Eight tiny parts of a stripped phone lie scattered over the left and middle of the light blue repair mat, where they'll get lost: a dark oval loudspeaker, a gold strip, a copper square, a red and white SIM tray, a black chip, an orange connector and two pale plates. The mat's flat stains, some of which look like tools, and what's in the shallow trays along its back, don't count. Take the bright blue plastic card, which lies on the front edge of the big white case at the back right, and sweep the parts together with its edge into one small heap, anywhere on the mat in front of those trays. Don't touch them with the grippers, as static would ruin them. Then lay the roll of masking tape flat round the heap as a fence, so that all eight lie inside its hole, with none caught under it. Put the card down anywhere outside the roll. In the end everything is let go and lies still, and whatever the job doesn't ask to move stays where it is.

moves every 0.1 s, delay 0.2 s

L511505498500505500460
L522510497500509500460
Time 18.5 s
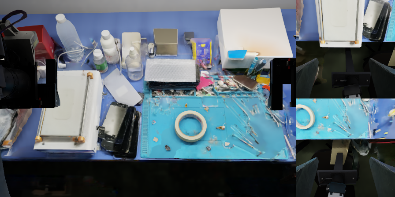C562 R573639320502588547600500496087 L431641327502588547600499497087

L533514498500511501467
L538514499502511501487
L532511499502508501493
L531512498502506500500
L533514500502506500500
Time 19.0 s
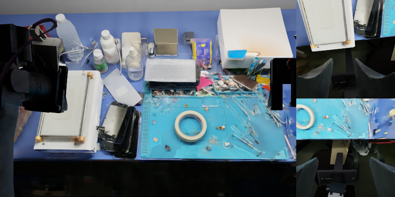C562 R573639320502588547600500496087 L443648326509590544598499482036

L530513499501505500500
L529516500499505501500
L529519503499505501500
L532524505497505501500
L521518503497502501500
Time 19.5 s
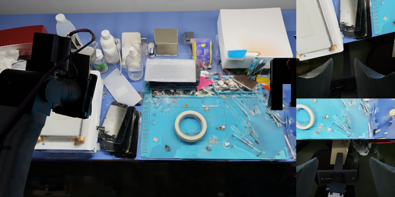C562 R573639320502588547600500496087 L456654327513590542595500470036

L523519503498503501500
L529518503500505501500
L531518501499506500500
L532520500498506501500
L534522501499506501500
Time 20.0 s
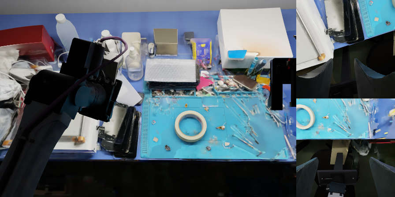C562 R573639320502588547600500496087 L468662327517591538592500460036

L532520501499505501500
L531521500499505501500
L533522501499506501500
L530520501499506501500
L531522500499506501500
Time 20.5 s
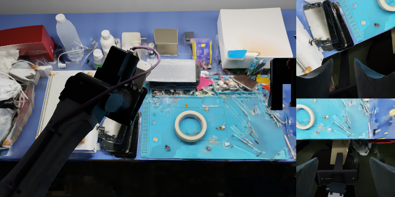C562 R573639320502588547600500496087 L482669327520591536587500450036

L533523501499506501500
L531521500499506501500
L533518502500506500500
L537512506502506498500
L537508507503506498500
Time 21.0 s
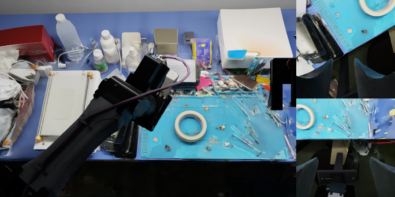C562 R573639320502588547600500496087 L495677327523592532581501441036

L538509507503507498500
L541509508503508497500
L538509507503507498500
L538513505502508498500
L540514505502509498500
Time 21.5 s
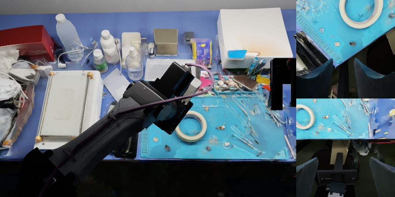C562 R573639320502588547600500496087 L509685327526592530574501433036

L538512505502508498500
L538513504502509498500
L536513505502509498500
L535512505502509498500
L528508503502508497500
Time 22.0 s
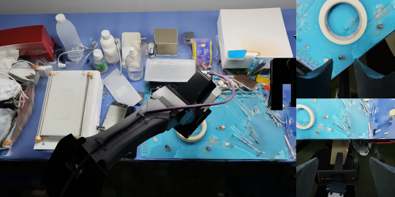C562 R573639320502588547600500496087 L521694327528592527567501426036

L524506502502507497500
L520504502501507497500
L519506501501506497500
L518506501501506497500
L517504500501505497500
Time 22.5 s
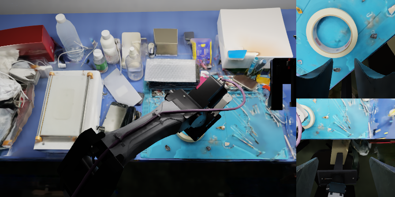C562 R573639320502588547600500496087 L526700327529592525563502422036

L515505500500505498500
L515505500500505498500
L515505501501505497500
L516501501501505496500
L513499500501504497500
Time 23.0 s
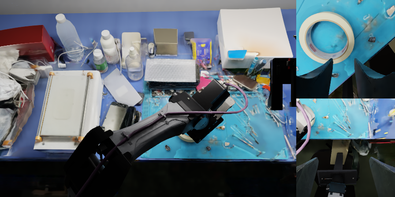C562 R573639320502588547600500496087 L528703327529593524560501420036

L510499500500503498500
L510499500501503498500
L510499501501503498500
L510498501501503498500
L509498501500502498500
L507497502
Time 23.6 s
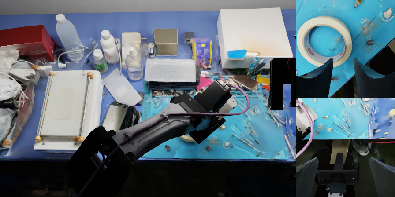C562 R573639320502588547600500496087 L530704327531592523558501419036

L504497501
L502498501
hold
hold
hold
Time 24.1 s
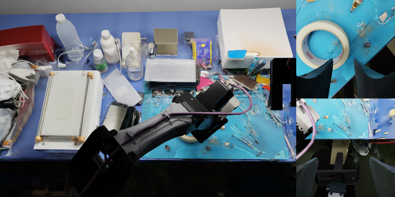C562 R573639320502588547600500496087 L532703327532592523557500418036

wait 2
L498514496499500502500
L496527492498500504500
L495534491497500504500
L491538489497500505500
L494525495498499503500
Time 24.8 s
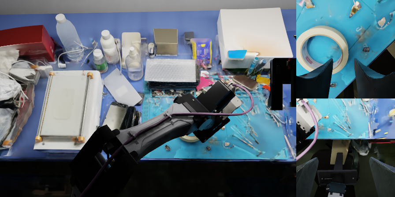C562 R573639320502588547600500496087 L534706327534591523556500417036

L499511500500499501500
L499504501501499500463
L499503500501499500463
L497504499500499501484
L496504498499499502487
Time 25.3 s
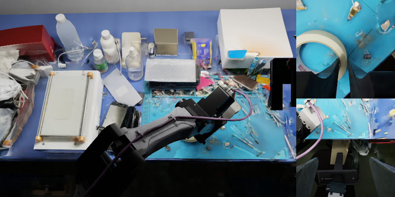C562 R573639320502588547600500496087 L535711328534591524556501417013

L496504497499499502487
L496503498500499501487
L496503498
L496504498
L496504498
L496504497
R499503501504497496460 L500489500501499499490
R498506503507494492460 L504475503503499497490
R498505500509493489460 L507463506504499495490
R497506503512490486478 L507454505504499495490
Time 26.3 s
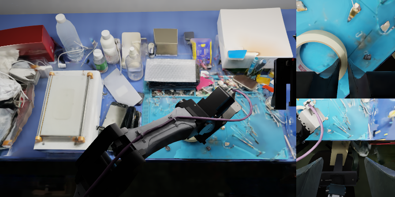C562 R573642322503587549600498497047 L535711328534591524556501417013

R499511509514490483486 L508445507505499493490
R500518513513490482500 L496445509505496493490
R502523514511490482500 L481448510504492495490
R503518510508492485500 L477457510503491496490
R503516509507493485500 L469461511503490497490
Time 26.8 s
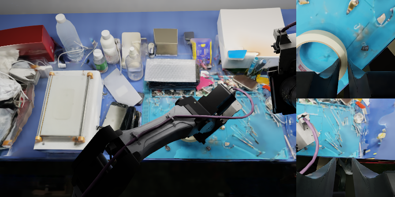C562 R571649329511574566597479508026 L532703326533592523557501418013

R502514513509493485500 L462465509502489498490
R502515512509493486500 L462465507502490498490
R502517512509493486500 L462462509503490497490
R502517513509492485500 L460462509503490497490
R501515512509492485500 L460466507503490498490
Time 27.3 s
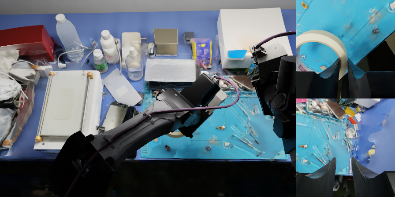C562 R572658336516563576591462513026 L520694328531591527565500424013

R501521514507492485500 L459468507503490498490
R501526516506492485500 L458470506503490498490
R500529516504492486500 L459471506503491498490
R499530516503492485500 L458472506503491498490
R499528517505491485500 L457473505503492498490
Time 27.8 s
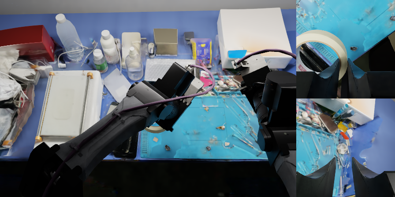C562 R572667344517549586582445515026 L504686330527591531574500433013

R499523515505491485500 L458475503502492499490
R500523515505492485500 L457475503502493499490
R501523517506492485500 L457476503503494499490
R501523516505492486500 L459478503503494498490
R500525516504492486500 L459479502503495498490
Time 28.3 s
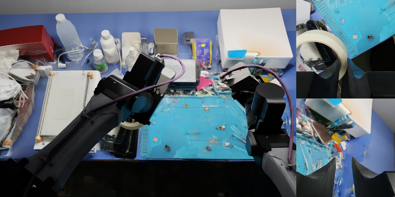C562 R573675353517533593569429513026 L488680332522591534582501443013

R496523519505490486500 L458480501502495498490
R496521519505490487500 L459482500502495499490
R495516524506490487500 L459483501502495499490
R495507530508491487500 L459484500502496499490
R495503532508492487500 L460485500502496499490
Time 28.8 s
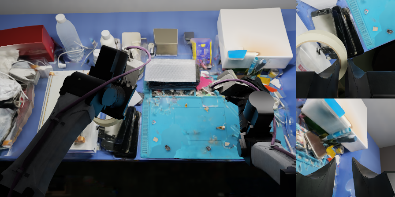C562 R572683361512519597555417510026 L471675335518591537588502453013

R493498532510491487500 L460486500503496499490
R492492531512490487500 L462487500503497499490
R492496527510491488500 L465489499502497499490
R493497521507493490500 L474489498
R495494515505495493500 L480492499502500498490
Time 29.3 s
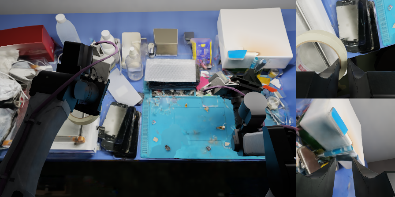C562 R570686371504507600541409505026 L454674337514591539593502463013

R498490511504496495500 L484494500502500498490
R499489509504497497500 L485496500501499499490
R500490508504498498500 L488497500
R500490508504498499500 L490497501
R501491508504498499500 L490499501500500498490
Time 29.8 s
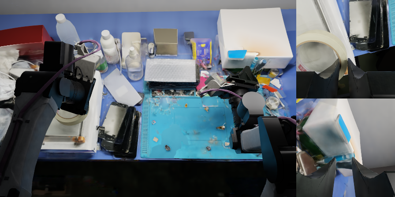C562 R569687373500506600536407505026 L447674337512591539594502466013

R501493506503499499500 L490500501
R500497503 L490501502500500499490
L492501502500500499490
L495499501
L496498501
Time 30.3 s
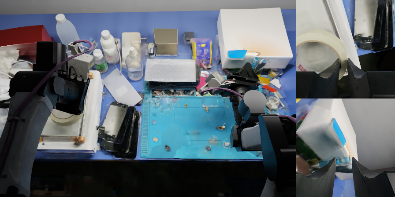C562 R569685375499503600535406503026 L444675337512592538594501467013

L497498501
L498498501
L498498501
L498497501
L498497501
L499497501
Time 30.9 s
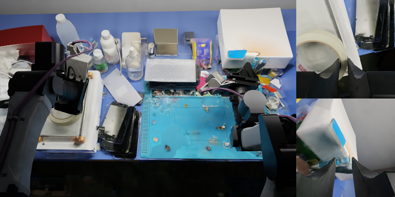C562 R569685375499502600534406502026 L443675337512592538594501467013

L500498501
L500498501
L500498501
L500498501
L500498501
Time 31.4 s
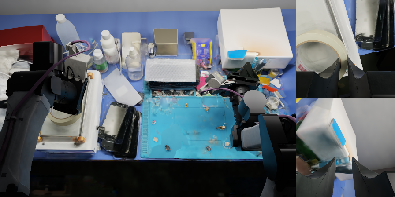C562 R569685375499502600534406502026 L443675337513592538594500466013

L500498501
R496502505501499493500 L500498501
R491504509501498486500 L500498501
R491506515500499481500 L500498501
R492505517500499478500 L500498501
R492501516501499477500 L500498501
R495501513501500476500 L500498501
R499500509500501482500 L500498501
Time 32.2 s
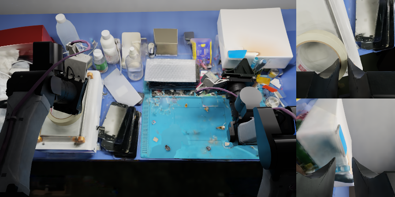C562 R568687381498501600515401502026 L443675337513592538594500466013

R503500506500501489500 L500498501
R503499503500501494474 L500498501
R502502501499501497474 L500498501
R500503500499501498490 L500498501
R500503500
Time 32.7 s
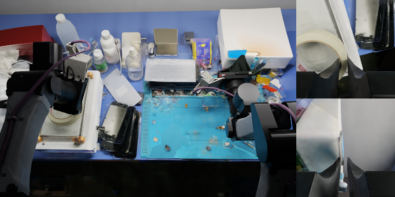C562 R568686383498501600500400501003 L443675337513591538594500466013

R501503500
hold
R501485499498501500498
R501468497497501500498
R499474485490501501498
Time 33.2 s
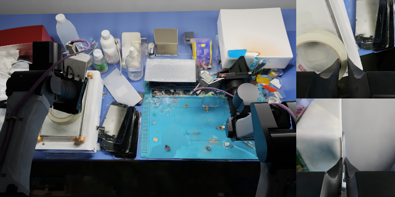C562 R568687384498502600499400502003 L443675338513591538594500466013

R497483474486501501498
R495477472484502502498
R490469474483502503498
R484464474486502503498
R481463476488503504498
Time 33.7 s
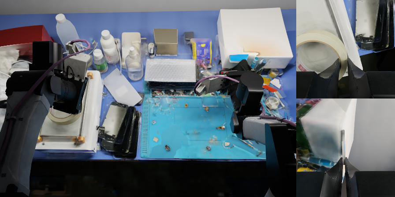C562 R567685376500534594499406534003 L443675338513591539594500466013

R477470477488504504498
R475477478486504504498
R473490482486505504498
R473499486486505504498
R481499492492505503498
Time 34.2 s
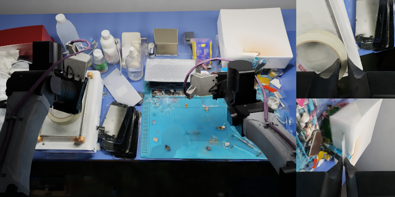C562 R557682365500561579501421561003 L443675338513591539594500466013

R480503493488505503498
R477509490482505503498
R470511491480505503498
R467510494480506504498
R468514496480506504498
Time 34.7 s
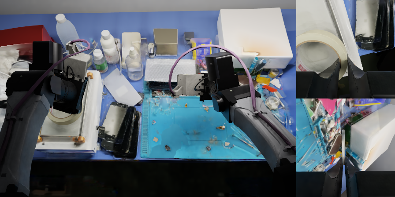C562 R548685361502580560503439580003 L443675338513591539594500466013

R469517498481506505498
R470521499481506505498
R470524499480505505498
R471525500480504506498
R474523501483504506498
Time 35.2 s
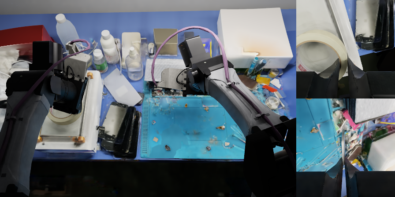C562 R538693360506594532509467594003 L443675338513591539594501466013

R478520501486503506498
R482512499491502506498
R485510499492502505498
R488509498492502505498
R490512499492502504498
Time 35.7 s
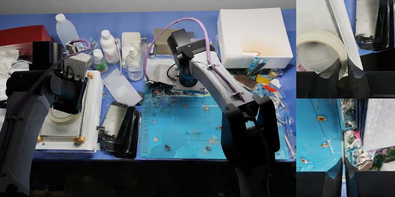C562 R533700362504599514513485598003 L443675338513591539594501466013

R492513498492502504498
R494512498492502504498
R494510498492502504498
R494510499492502504498
R495508499494502504498
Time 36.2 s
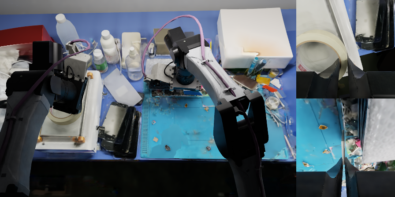C562 R531704363503600506514494599003 L443675338513591539594501466013

R497506498496502503498
R499503496497502503498
R499502496498502503498
R499502496498502503498
R500502495497502502498
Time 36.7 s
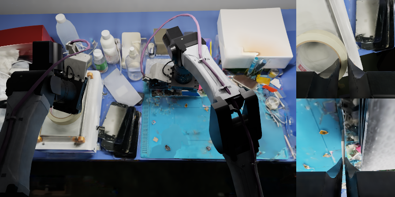C562 R530706364502600503514497599003 L443675338513591539594501466013

R500501495497502502498
R500501497
hold
hold
hold
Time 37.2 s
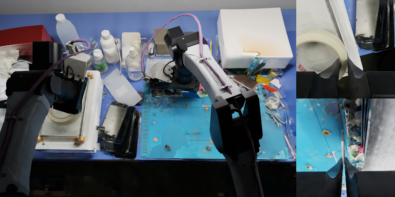C562 R530706363500600501516499599003 L443675338513591539594501466013

hold
hold
R498506491
R496511481501499500498
R496510471500503500498
R495500468500507500498
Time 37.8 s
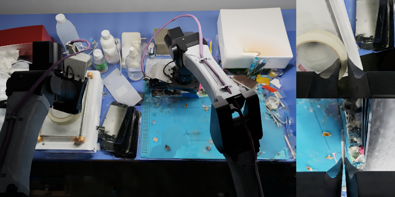C562 R530709362500600501516499599003 L443675338513591539594501466013

R491501461498512500498
R487501456498516501498
R484501451498519501498
R482501449498522501498
R479502449498523502498
